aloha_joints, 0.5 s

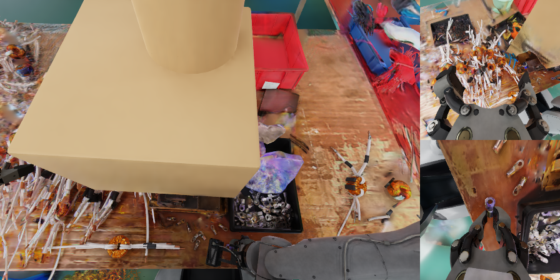R joints -34 -47 -23 -120 -51 17 54, 148 -70 31, 5 26 -97, 98 -19 0, 12. L joints 103 -54 -145 -120 11 -32 -80, 351 447 393, 75 -31 -59, -37 -93 2, 121. Camera 197 24 802, 42 -1 -91, 0 -100 1
[1.790, -0.945, -2.528, -2.099, 0.195, -0.550, -1.398, 1.00, -0.586, -0.820, -0.401, -2.086, -0.897, 0.291, 0.945, 0.10]

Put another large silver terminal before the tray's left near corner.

[1.790, -0.945, -2.528, -2.099, 0.195, -0.550, -1.398, 1.00, -0.636, -0.835, -0.383, -2.037, -0.924, 0.273, 0.927, 0.00]
